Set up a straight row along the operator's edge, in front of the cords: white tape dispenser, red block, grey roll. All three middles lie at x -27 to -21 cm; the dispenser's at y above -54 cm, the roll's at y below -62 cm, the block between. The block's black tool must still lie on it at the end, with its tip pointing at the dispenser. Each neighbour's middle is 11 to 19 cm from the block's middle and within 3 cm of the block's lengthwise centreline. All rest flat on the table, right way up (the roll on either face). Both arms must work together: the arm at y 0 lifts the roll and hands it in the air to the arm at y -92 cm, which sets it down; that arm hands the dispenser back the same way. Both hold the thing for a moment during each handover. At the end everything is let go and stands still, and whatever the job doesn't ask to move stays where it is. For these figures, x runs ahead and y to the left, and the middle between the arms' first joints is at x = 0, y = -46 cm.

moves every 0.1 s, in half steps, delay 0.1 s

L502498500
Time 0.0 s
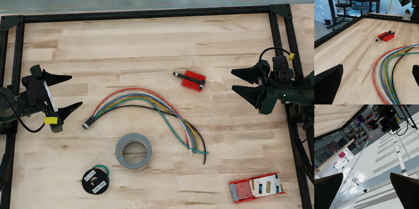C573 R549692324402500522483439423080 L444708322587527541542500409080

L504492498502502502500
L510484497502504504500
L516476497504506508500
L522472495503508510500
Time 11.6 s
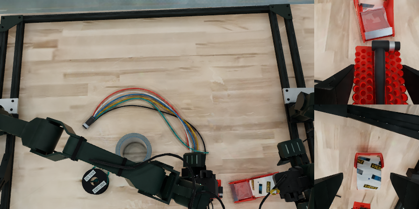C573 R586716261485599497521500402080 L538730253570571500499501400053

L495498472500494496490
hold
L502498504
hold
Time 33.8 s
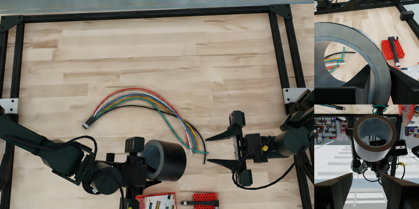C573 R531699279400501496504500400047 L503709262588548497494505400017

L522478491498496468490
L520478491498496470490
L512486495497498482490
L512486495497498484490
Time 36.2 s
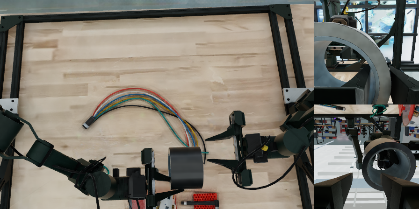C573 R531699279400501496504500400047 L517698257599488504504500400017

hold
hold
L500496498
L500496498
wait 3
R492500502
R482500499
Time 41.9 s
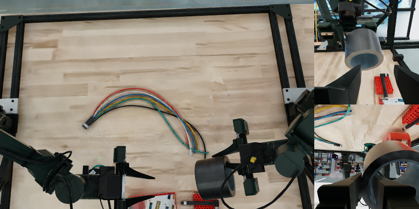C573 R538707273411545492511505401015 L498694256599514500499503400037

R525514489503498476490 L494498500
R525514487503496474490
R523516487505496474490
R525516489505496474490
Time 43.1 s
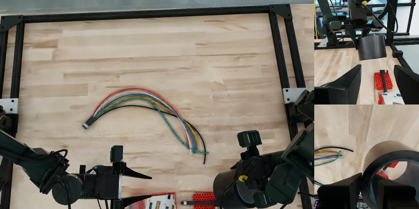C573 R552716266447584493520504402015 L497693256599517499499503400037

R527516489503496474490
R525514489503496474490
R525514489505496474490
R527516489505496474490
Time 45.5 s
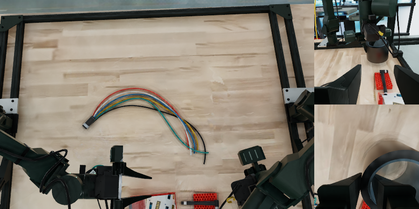C573 R568727259500600500528500404015 L497693256599517499499503400037

R502508502
R502508502
R502508502
R502508500
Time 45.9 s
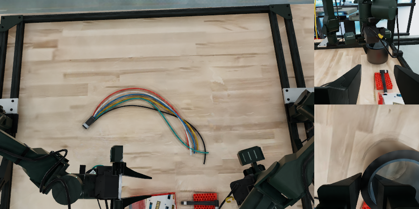C573 R568729259501600499527499404015 L497693256599517499499503400037

R502506500
R502504502
hold
hold
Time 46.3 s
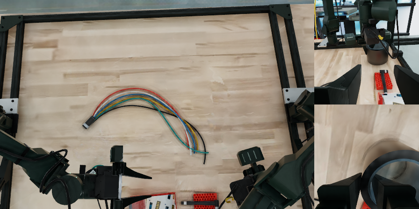C573 R568730258501600499527499404015 L497693256599517499499503400037

hold
R502500502502500500523
R500500502502500500523
R500500502500500500519
hold
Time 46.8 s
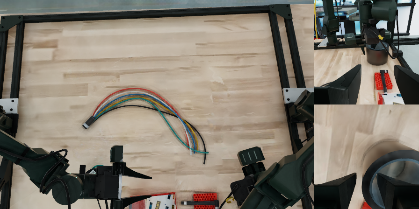C573 R568730259501600499528499404037 L497693256599517499499503400037

hold
hold
hold
R500482500
R500466500
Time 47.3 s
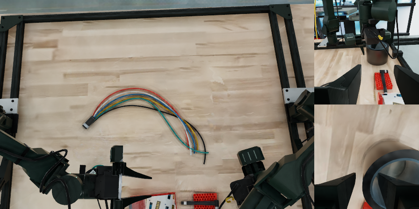C573 R568729258501600499528499404037 L497693256599517499499503400037

R500434506
R501412512
R496410534
R499420558
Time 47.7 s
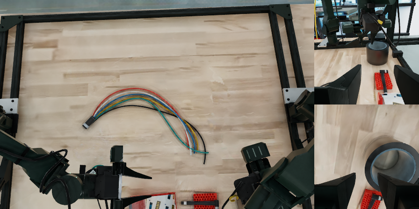C573 R568716260501600499528499404037 L497693256599517499499503400037

R497442552
R500458536
R499482516
R498494504
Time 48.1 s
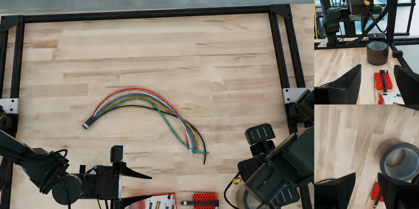C573 R568705270501600499527499404037 L497693256599517499499503400037

hold
hold
hold
hold
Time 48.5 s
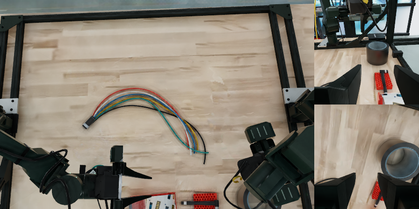C573 R567705269501600499527499404037 L497693256599517499499503400037

hold
hold
hold
hold
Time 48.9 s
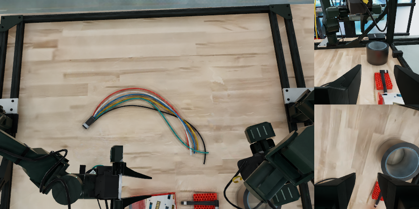C573 R567705269501600499527499404037 L497693256599517499499503400037

hold
hold
hold
hold
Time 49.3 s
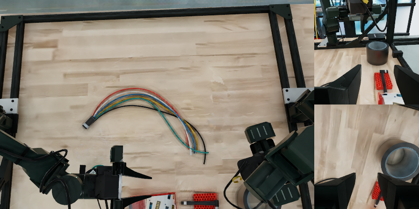C573 R567705269501600499528499404037 L497693256599517499499503400037

hold
hold
hold
hold
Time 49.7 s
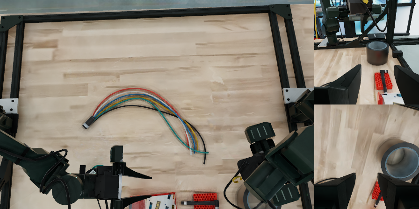C573 R567705269501600499528499404037 L497693256599517499499503400037

done
